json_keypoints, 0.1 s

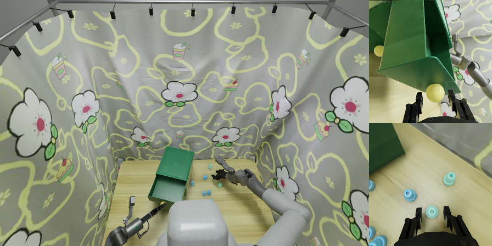R 540 -198 66, 50 44 -74, 66 -75 0, 38. L 289 143 192, 61 -76 -21, -10 -33 94, 45. Camera -81 47 1257, 68 -3 -73, -3 -100 1
{"right": {"points": [479.5, -251.2, 155.5, 521.0, -176.6, 66.3, 558.9, -219.9, 66.3]}, "left": {"points": [215.7, 234.3, 217.5, 286.1, 131.9, 223.2, 292.4, 153.7, 161.8]}}

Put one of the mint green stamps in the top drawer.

{"right": {"points": [478.8, -251.0, 152.8, 519.8, -176.2, 63.6, 558.2, -219.7, 63.6]}, "left": {"points": [215.6, 234.2, 217.5, 286.1, 131.8, 223.6, 292.4, 153.9, 161.4]}}
